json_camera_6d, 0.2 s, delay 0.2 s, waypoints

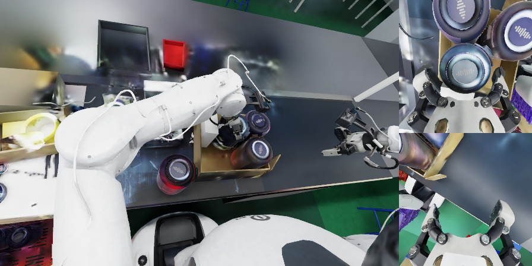R 478 38 689, -51 9 86, 70 -54 47, 120. L 133 -30 696, 27 30 91, 23 90 -36, 120. Camera 711, 27 -42 -87
{"right": {"position": [0.478, 0.038, 0.689], "rotation": [-0.506, -0.837, -0.207, 0.698, -0.539, 0.472], "gripper": 0.120}, "left": {"position": [0.133, -0.030, 0.696], "rotation": [0.933, -0.314, -0.176, 0.234, 0.901, -0.364], "gripper": 0.120}}

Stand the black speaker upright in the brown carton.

{"right": {"position": [0.479, 0.038, 0.690], "rotation": [-0.500, -0.839, -0.217, 0.697, -0.538, 0.475], "gripper": 0.120}, "left": {"position": [0.130, -0.029, 0.707], "rotation": [0.935, -0.307, -0.177, 0.225, 0.900, -0.374], "gripper": 0.080}}
